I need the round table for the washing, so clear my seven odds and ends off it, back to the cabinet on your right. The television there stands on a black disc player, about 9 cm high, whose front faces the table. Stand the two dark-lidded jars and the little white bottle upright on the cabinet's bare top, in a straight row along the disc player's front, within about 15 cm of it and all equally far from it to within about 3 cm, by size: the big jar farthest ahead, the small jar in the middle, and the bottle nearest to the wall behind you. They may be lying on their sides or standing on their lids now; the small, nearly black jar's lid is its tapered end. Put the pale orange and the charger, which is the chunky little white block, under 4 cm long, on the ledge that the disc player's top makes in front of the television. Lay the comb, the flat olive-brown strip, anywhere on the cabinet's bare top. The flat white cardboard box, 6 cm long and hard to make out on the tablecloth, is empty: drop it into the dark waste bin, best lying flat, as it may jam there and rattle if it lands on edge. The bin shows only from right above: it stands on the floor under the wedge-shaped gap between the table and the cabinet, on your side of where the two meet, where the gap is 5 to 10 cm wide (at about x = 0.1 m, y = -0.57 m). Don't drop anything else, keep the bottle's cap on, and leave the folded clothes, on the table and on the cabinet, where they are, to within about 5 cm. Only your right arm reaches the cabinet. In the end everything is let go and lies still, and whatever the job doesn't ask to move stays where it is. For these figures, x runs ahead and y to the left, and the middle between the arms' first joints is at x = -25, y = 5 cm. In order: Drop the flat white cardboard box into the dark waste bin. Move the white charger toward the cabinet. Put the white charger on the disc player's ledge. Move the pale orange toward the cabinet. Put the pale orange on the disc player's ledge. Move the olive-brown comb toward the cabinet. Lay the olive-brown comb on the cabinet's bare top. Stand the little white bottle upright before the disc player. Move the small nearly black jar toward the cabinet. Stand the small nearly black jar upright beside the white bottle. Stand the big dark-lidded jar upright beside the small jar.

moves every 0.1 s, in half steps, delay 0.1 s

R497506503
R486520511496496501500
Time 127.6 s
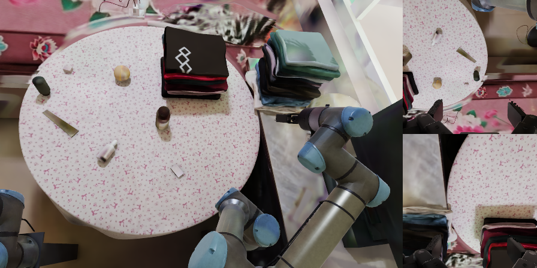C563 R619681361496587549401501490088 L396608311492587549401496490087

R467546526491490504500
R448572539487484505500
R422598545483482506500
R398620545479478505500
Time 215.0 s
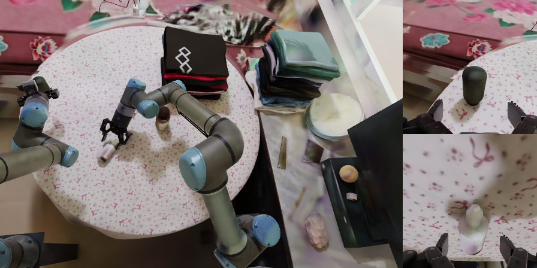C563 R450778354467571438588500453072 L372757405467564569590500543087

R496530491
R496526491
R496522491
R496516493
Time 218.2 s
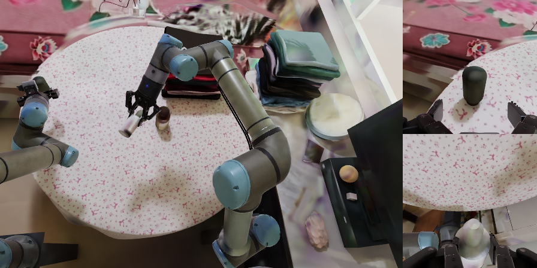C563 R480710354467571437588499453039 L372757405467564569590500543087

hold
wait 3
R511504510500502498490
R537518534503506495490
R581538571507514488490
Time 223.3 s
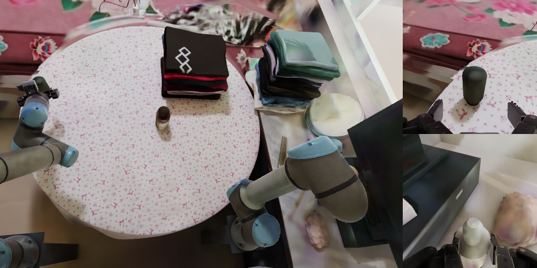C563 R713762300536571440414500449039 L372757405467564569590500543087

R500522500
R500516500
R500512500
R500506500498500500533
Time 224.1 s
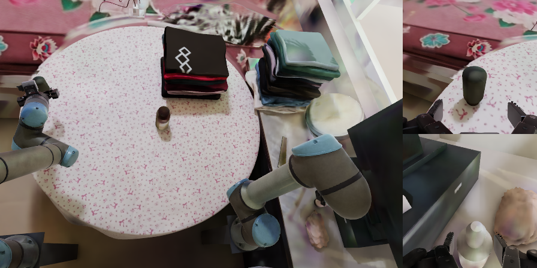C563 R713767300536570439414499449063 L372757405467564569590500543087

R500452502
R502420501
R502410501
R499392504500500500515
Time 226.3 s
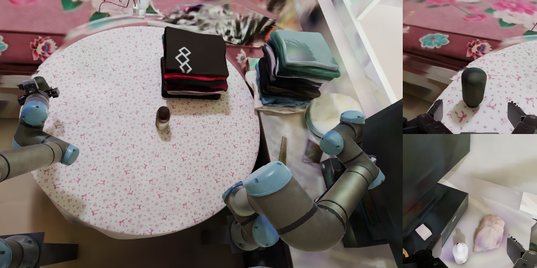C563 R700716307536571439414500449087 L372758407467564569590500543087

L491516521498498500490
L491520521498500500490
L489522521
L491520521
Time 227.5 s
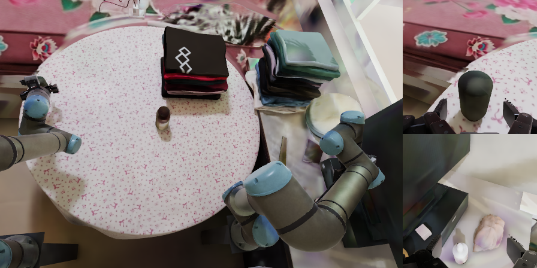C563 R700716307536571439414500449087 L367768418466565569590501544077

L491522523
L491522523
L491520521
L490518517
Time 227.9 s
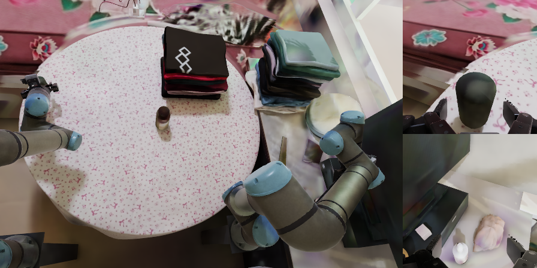C563 R700716307536571439414500449087 L365771422466565569590501544077

L492514516
L495512512
L496508509
L499506504500500498460
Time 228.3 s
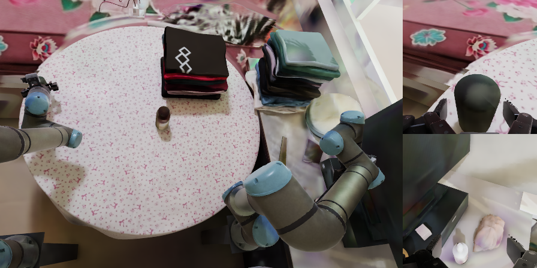C563 R700716307536571439414500449087 L363774424466565568590501544077

L499502504501500498460
L500500500500500500460
L498498500500500500460
L500498500500500500460
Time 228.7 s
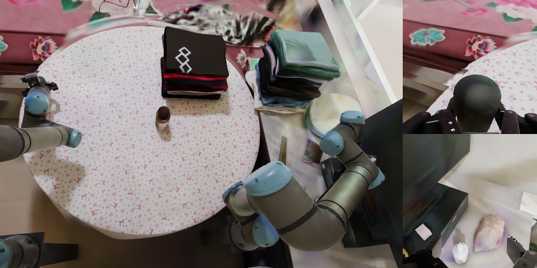C563 R700716307536571439414500449087 L363774425467565569590500544052

L500494500500500500460
L500478500500500500460
L500460500
L504434499
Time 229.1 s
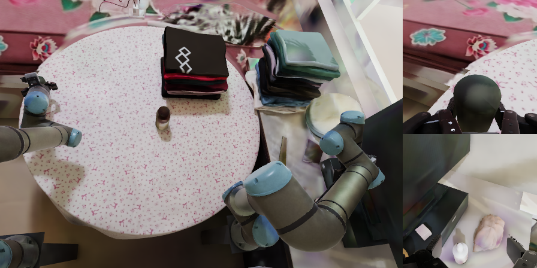C563 R700716307536571439414500449087 L363773425467565568590500544052

L506422499
L515402492
L520394487
L534386480
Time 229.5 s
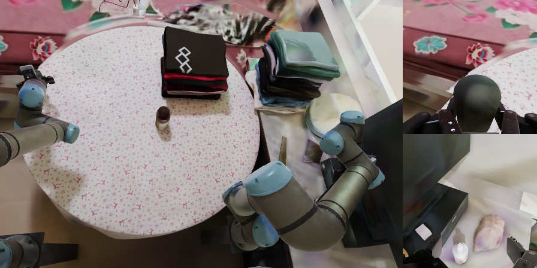C563 R700716307536571439414500449087 L364761424467565568590500544052

L539388474
L548398470
L548406468
L546422471
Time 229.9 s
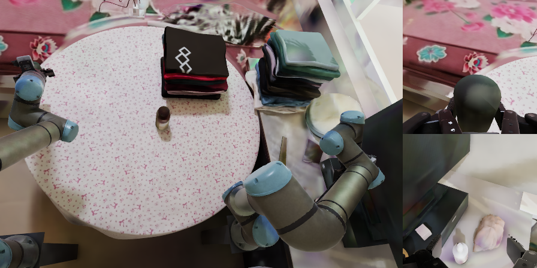C563 R700716307536571439414500449087 L372740419467565568590500544052

L543430471
L527458483
L513478493
hold
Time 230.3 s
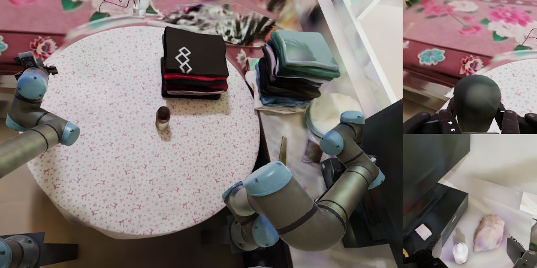C563 R700716307536571439414500449087 L378730415467565568590500544052

hold
L504498499
L512502499503498495490
L527510500504498489490
L541518501504496483490
L557526499505496478490
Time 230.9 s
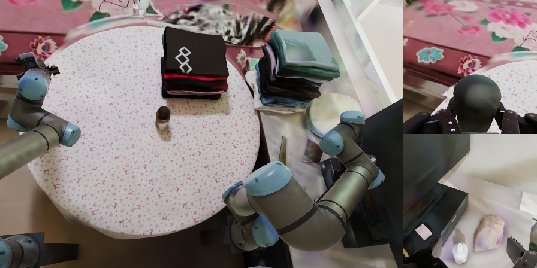C563 R700716307536571439414500449087 L381730415469565569589496545052

L571532496506494472490
L582536491504494466490
L594542488503492462490
L603544484502490458490
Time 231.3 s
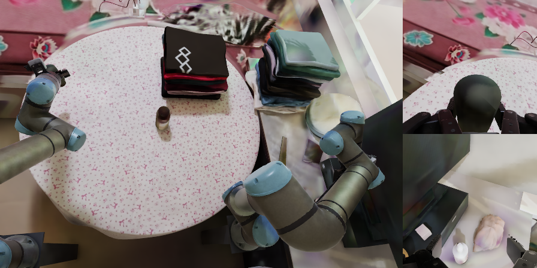C563 R700716307536571439414500449087 L393736414478568570585478547052

L612548480502488454490
L617548474499488451490
L624550469496488449490
L629550461494486448490
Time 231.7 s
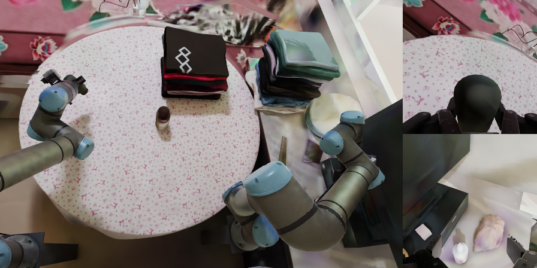C563 R700716307536571439414500449087 L413744410493572570572455553052

L633552452491484445490
L633552444487482445490
L633552438483482444490
L632548432479482447490
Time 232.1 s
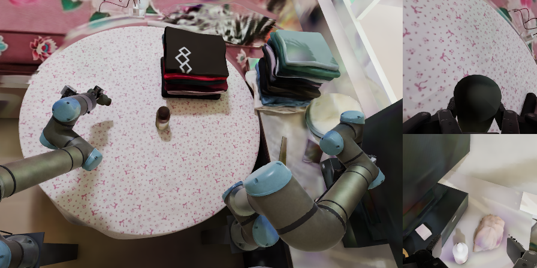C563 R700716307536571439414500449087 L437752402511575565548438563052

L628548425477482446490
L625544419474482449490
L620544414470482452490
L612540410469482454490
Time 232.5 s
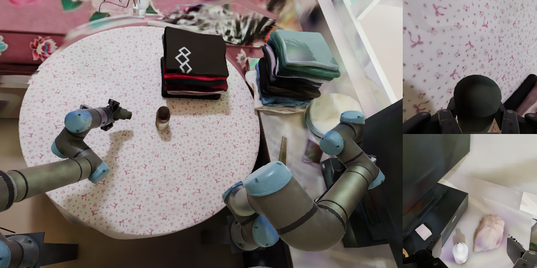C563 R700716307536571439414500449087 L460760389530577556518437576052

L605538405465480457490
L599536405464482461490
L593532406463482466490
L583530407464484467490
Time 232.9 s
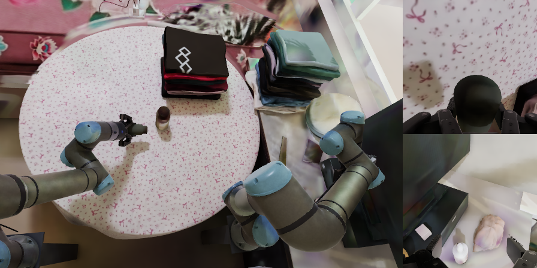C563 R700716307536571439414500449087 L479767372544578544494454588052

L573526409464484471490
L564524413465486475490
L557520419466488479490
L548518425469488481490
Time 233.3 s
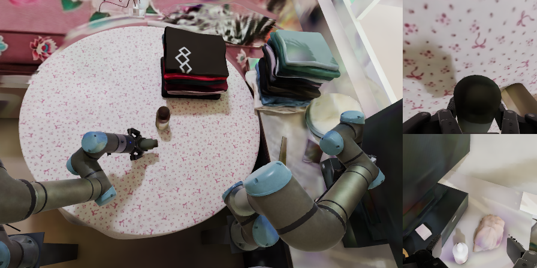C563 R700716307536571439414500449087 L492771356554578532478476595052

L542514433472490486490
L533514441477492489490
L526510453482494492490
L516508465486496493490
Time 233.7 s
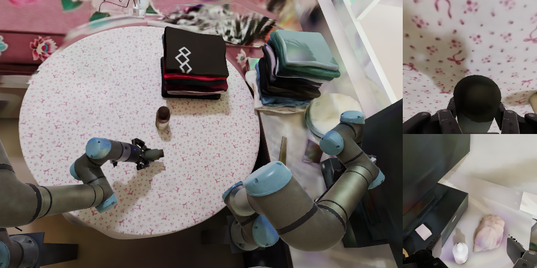C563 R700716307536571439414500449087 L499773345560577522471495596052

L511504479491498496490
L506504490
L501504496
hold
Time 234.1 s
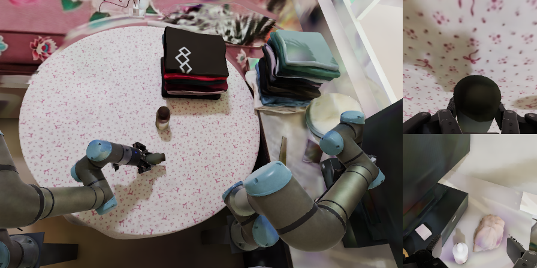C563 R700716307536571439414500449087 L501774341561577519470500595052

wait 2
L500508500
L500516500
L500524500
L500524500
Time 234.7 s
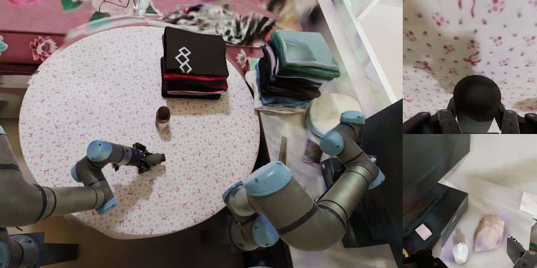C563 R700716307536571439414500449087 L501775341561577519470500595052

L500524498
L500524498
L500522498
L500520500
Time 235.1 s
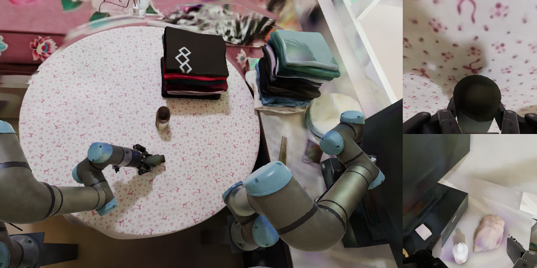C563 R700716307536571439414500449087 L501780341561577519470500595052

L500514500
L500512500
L500506500502498500525
L500504500502498500525
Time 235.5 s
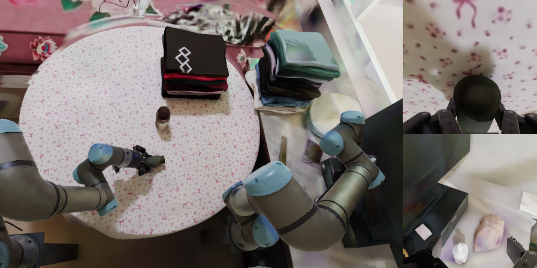C563 R700716307536571439414500449087 L501782341561577519470500595052

L500502500500500500525
L500502500500500500520
L500480500500500500508
L500458500
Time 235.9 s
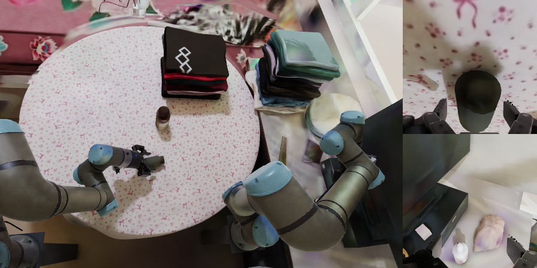C563 R700716307536571439414500449087 L501782341561576520469500595077

L500428500
L498416500
L489400507500500500510
L481392515500500500510
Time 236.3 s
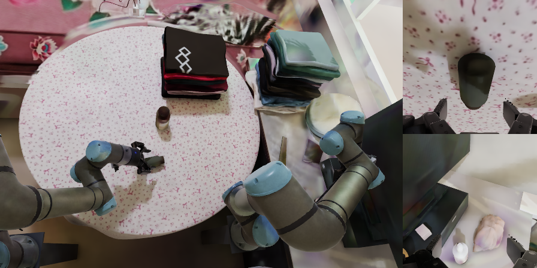C563 R700716307536571439414500449087 L500771341561577520469500595077

L469392524500500500510
L461400528
L457418529
L459428528
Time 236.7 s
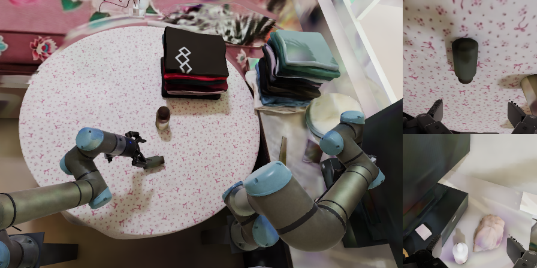C563 R700716307536571439414500449087 L495753345561577520469500595087

L474458519
L488478509
hold
hold
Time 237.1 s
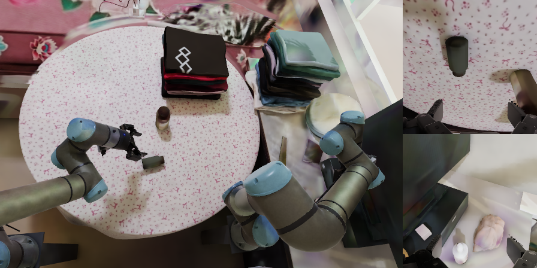C563 R700716307536571439414500449087 L491746348561577520469500595087

L477498524500494500500
L412498580500478500500
L323496647500456500500
L245496681502440500500
L317496621502458500500
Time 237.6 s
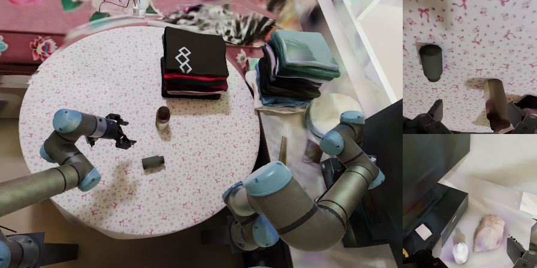C563 R700716307536571439414500449087 L471746364557577530453500588087

L308496603502458500500
L316498580500462500500
L301498580500460500500
L405498533500482500500
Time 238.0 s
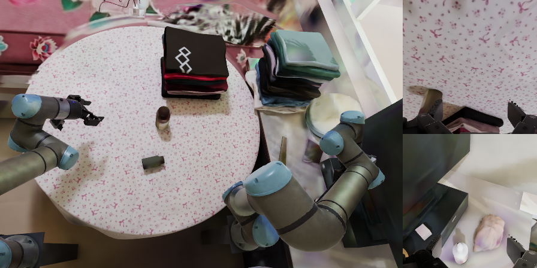C563 R700716307536571439414500449087 L434745384546576545431499572087

L477500507
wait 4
R496504507500500502500
R486520528505496505500
R469544561511488510500
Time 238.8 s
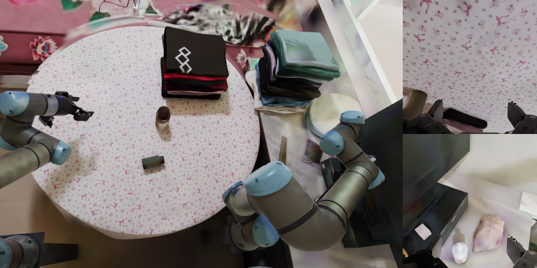C563 R699716308536571439414499449087 L427745386544576548427499569087

R450568594518480516500
R424590623524474523500
R397604646527470529500
R365614659530466532500
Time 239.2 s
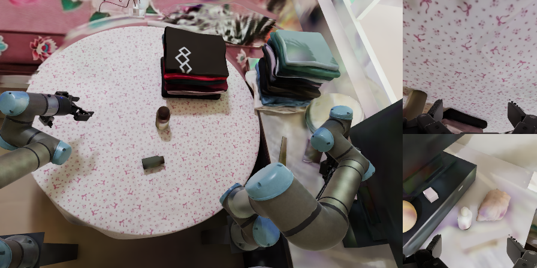C563 R689728325534581453421497438087 L427745386544576548427499569087

R332618667530460538500
R296620665531456544500
R264616656530454548500
R232608637531452552500
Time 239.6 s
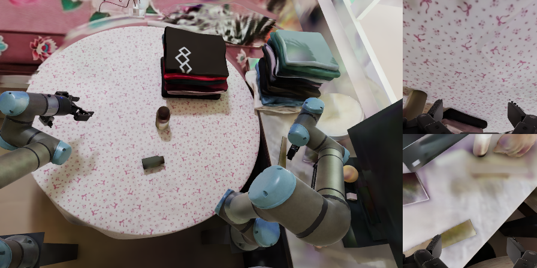C563 R658749355521595477440494420087 L427745386544576548427499569087

R320566582518468535500
R305558560517466537500
R271556548516464541500
R293548538515468538500
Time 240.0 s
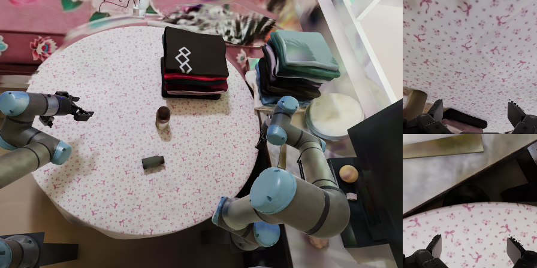C563 R628761369504599491458493410087 L427745386544576548427499569087

R292538516511468538500
R273532494510464543500
R294528491509466537500
R306518470506470535500
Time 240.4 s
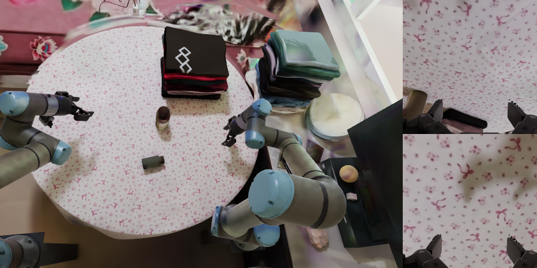C563 R579770374474597498485494401087 L427745386544576548427499569087

R297512449505468540500
R232510417504456552500
R265500401501460549500
R303492395500464543500
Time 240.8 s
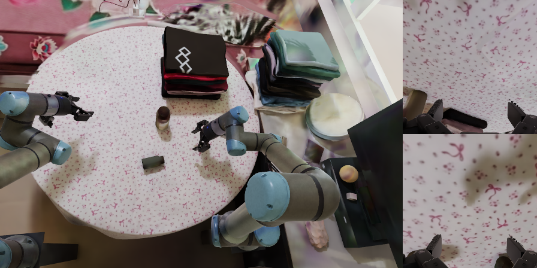C563 R545772366454589494505496400087 L427745386544576548427499569087

R338488396499470537500
R376486408499476531500
R411488428497482523500
R448492455497488515500
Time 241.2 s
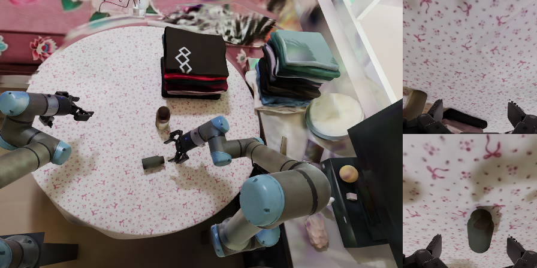C563 R512770347435574482527500404087 L427745386544576548427499569087

R477496479499494506500
R492500494
hold
hold
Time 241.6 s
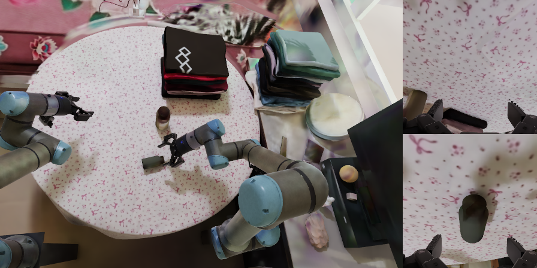C563 R507770343432571479530500405087 L427745386544576548427499569087

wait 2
R495510497498500499490
R491518496498500499490
R487526497498500499491
R487524499
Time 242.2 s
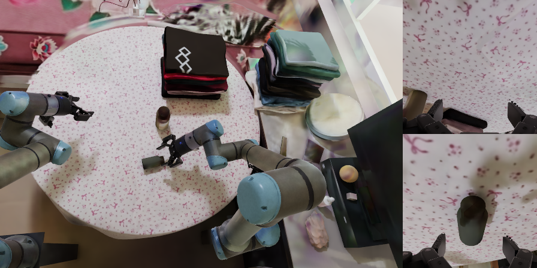C563 R506772342433571478530499405078 L427745386544576548427499569087

R489526496
R489526496
R491528496
R489526496
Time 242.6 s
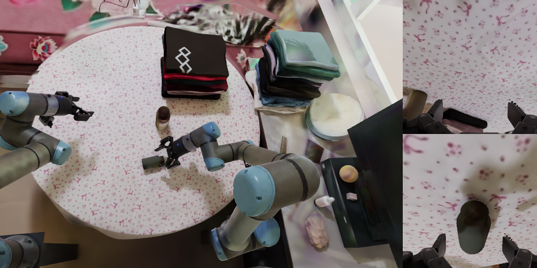C563 R504776342433571478530499405078 L427745386544576548427499569087

R491526496
R489526496
R491524496
R491520496
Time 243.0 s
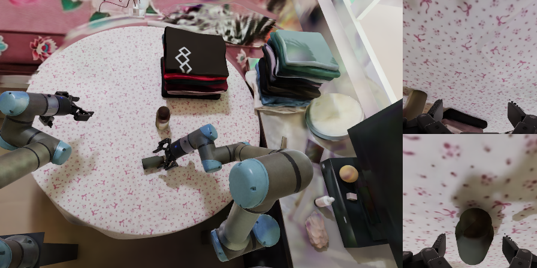C563 R502781341433571478530499405078 L427745386544576548427499569087

R493514497
R496510499
R498506499500500500460
R498504500500500500460
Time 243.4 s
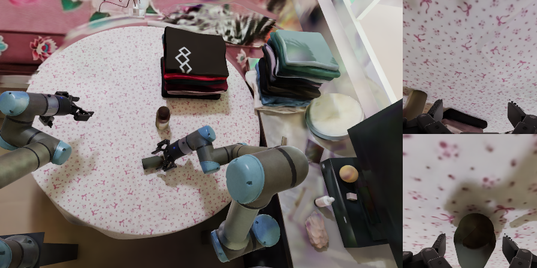C563 R501783341433571478530499405078 L427745386544576548427499569087

R500500500500500500460
R500498500500500500460
R500494500500500500460
R500492502502500500460
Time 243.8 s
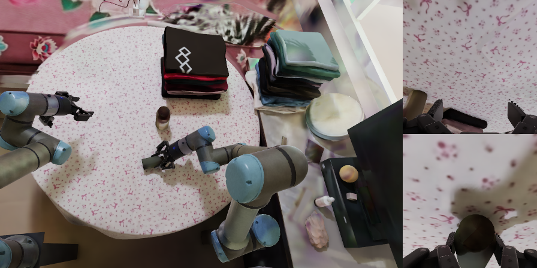C563 R501784341433571478530499405053 L427745386544576548427499569087

R500474502502500500460
R499458502
R500436502
R501426504
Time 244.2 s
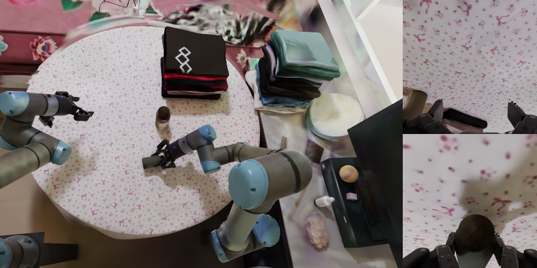C563 R501779340433571478530499405053 L427745386544576548427499569087

R507412504
R510404508
R519392510
R526384512
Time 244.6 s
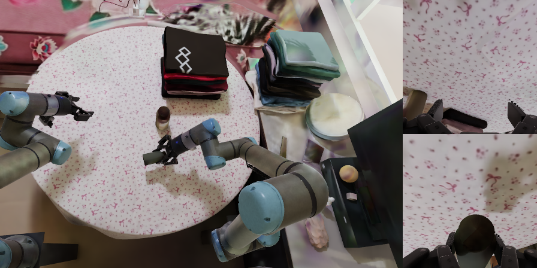C563 R503764341433571478530499405053 L427745386544576548427499569087

R538376514
R545374516
R556376518
R560378519
